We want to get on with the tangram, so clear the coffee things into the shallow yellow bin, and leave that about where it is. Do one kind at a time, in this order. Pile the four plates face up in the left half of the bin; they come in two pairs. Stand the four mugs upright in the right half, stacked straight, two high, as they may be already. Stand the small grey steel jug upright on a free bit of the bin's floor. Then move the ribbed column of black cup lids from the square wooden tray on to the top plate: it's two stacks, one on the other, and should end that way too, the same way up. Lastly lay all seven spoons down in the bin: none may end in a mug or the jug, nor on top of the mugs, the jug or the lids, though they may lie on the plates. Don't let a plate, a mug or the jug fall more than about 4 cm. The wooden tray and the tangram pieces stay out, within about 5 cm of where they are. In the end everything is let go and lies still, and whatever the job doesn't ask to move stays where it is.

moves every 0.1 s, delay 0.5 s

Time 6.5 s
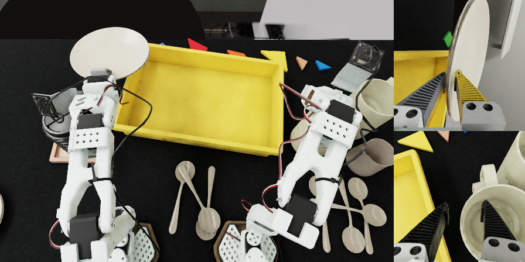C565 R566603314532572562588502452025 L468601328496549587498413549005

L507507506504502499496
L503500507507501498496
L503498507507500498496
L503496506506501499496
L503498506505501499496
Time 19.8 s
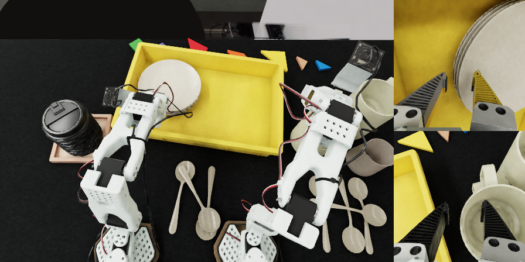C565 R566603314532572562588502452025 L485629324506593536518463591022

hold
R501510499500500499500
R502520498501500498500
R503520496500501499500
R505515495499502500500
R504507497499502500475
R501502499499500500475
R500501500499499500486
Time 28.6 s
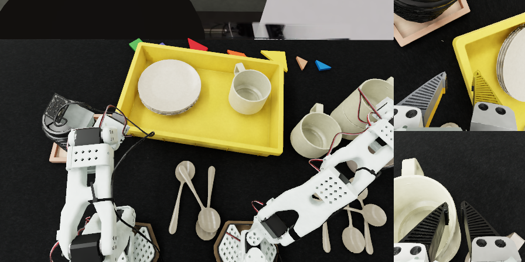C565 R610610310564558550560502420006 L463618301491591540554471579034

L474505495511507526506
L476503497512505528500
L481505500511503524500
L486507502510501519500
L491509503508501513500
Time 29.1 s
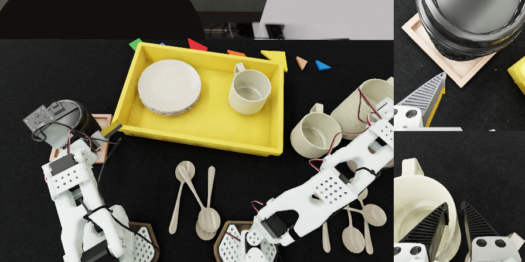C565 R610610310564558550560502420006 L446624295468583546577494563097

L494510504506500509500
L497507501502500504500
L500505498
L500502499
hold
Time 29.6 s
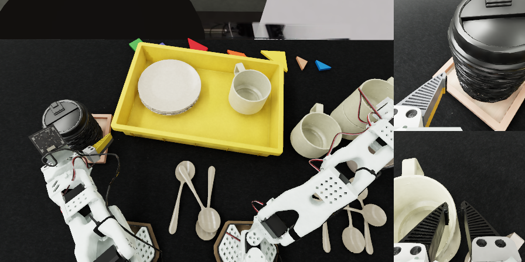C565 R610610310564558550560502420006 L437625297442550565579514560097

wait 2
R500486501503500497495
R501473500505500493495
R494466506506498492495
R486460511507495492495
R469458518506490492495
R452463524505485494495
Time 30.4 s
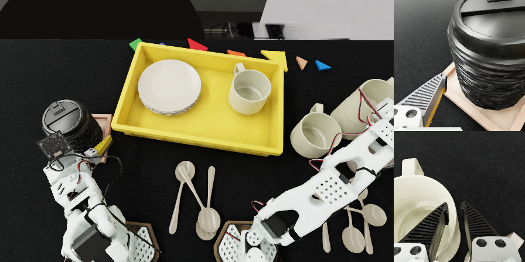C565 R610610309564559549560502420006 L436627297441546566579515560097

R443474526504482496495
R441480523503481498495
R440486522501480499495
R439490523500479500495
R440494524499479500495
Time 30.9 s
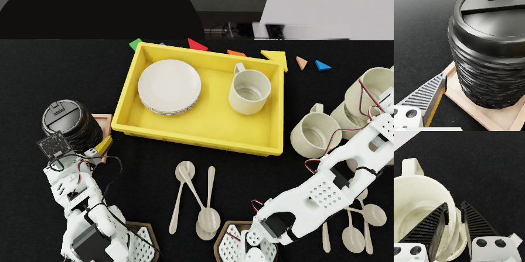C565 R600599313561554557567502426006 L436627297441546566579515560097

R441495526500478500495
R444497524500479500495
R445498523501480499495
R461505516502486499495
R476510510503492499495
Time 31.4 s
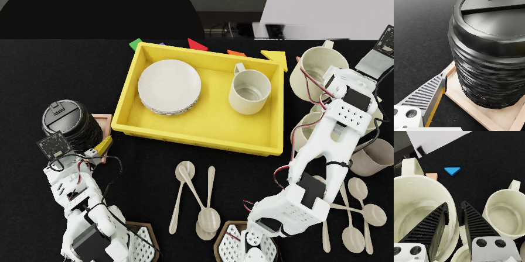C565 R572597325538557572588502452006 L436627297441546566579515560097

R488505504502496500495
R494496501503498500495
R495493501503498499495
R495493501503498499495
R495492502504498499495
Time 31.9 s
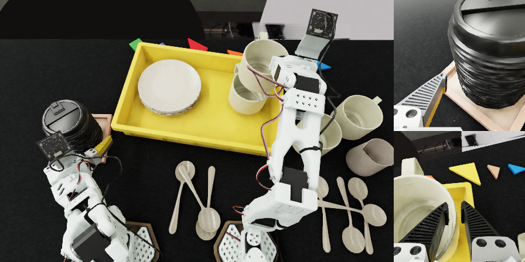C565 R552601334518559578597502477006 L436627297441546566579515560097

R495492502504498499495
R497493501
R498495500
R499498500
hold
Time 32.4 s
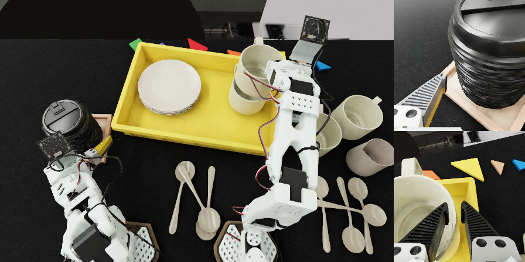C565 R551602334517560578598502478006 L436627297441546566579515560097

hold
hold
hold
R502508499500501501495
R506515497500503501495
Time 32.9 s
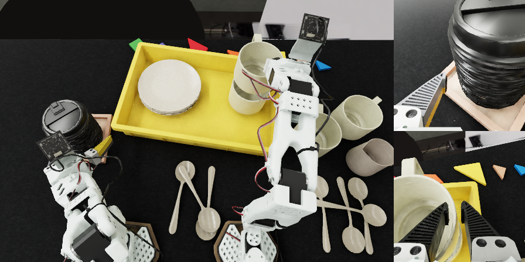C565 R550601335516558580598502479006 L436627297441546566579515560097

R505518497
R503515498
R503508499500501500514
R503504499499501500512
R503502499499501500509
R503506499497501501500
R503506499497501501500
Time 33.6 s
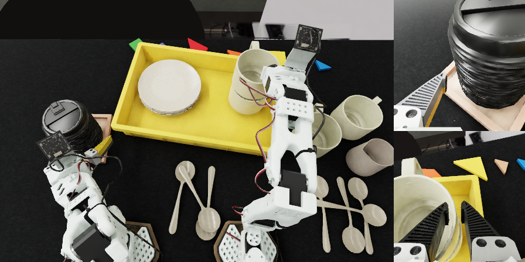C565 R550607334516557580598502479006 L436627297441546566579515560097

R503507499497501501500
R503505499
R502505499
R502504499
R501502499
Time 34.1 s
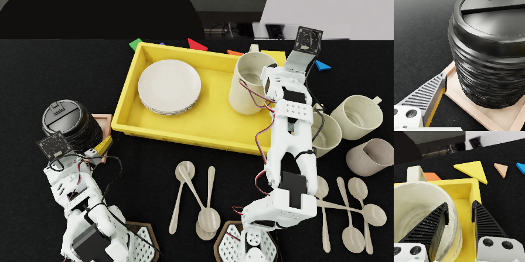C565 R550605334517554582598502479016 L436627297441546566579515560097

R501503499
R501502500
hold
hold
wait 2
R495499500498498501500
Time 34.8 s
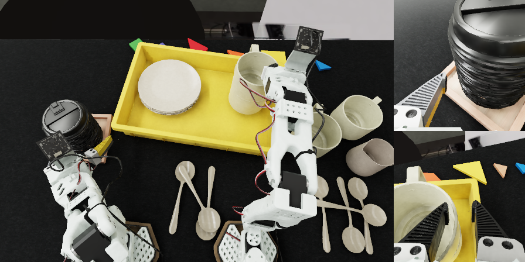C565 R550606334517555582598502479016 L436627297441546566579515560097

R490499500496497501500
R495486499498499501508
R501473499500500500508
R512480492502504499505
R520493483501508500500
R529511469498513501500
R535520462498517501500
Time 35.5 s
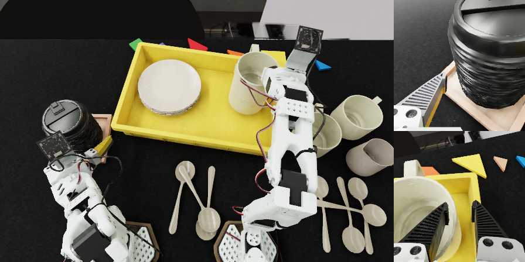C565 R550605333516561578598502478019 L436627297441546566579515560097

R539522457495520502500
R540517457495521503500
R539513458495522503500
R538512460494522504500
R525513474497514502500
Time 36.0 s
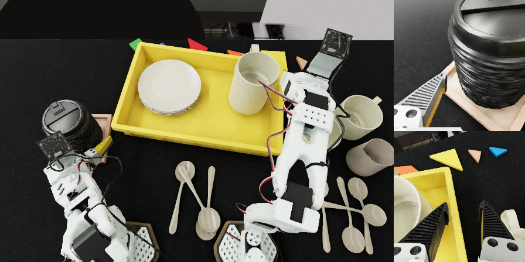C565 R562606322530564571592502460023 L436627297441546566579515560097

R513518486499508500500
R504512496
R500504499
R499499502
R499499502
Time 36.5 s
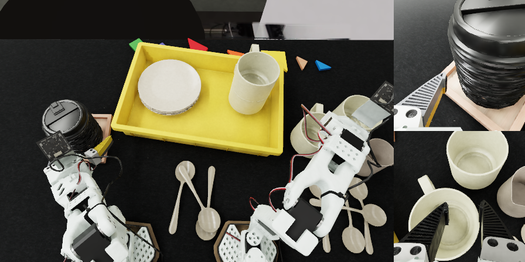C565 R582614301548572550570502429023 L436627297441546566579515560097

R499500502
R499499502
hold
hold
R499509501
R499518500
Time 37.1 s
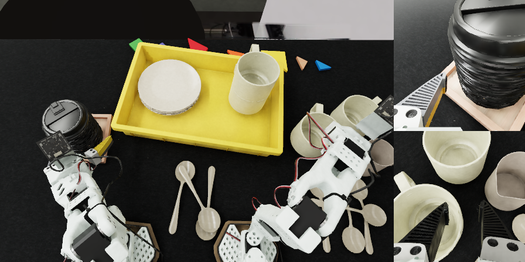C565 R583617300549572548568502427023 L436627297441546566579515560097

R499521499
R499520500
R501513497
R503508494499501500500
R503503497500501500477
R502502498499501500477
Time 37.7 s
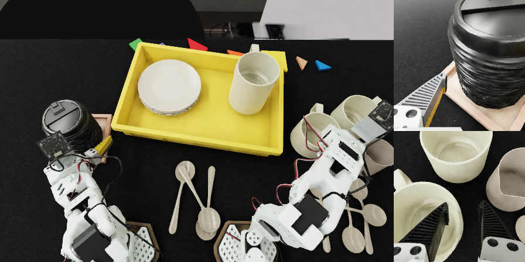C565 R583622300550571549568502427023 L436627297441546566579515560097

R501500499500500500487
hold
hold
hold
hold
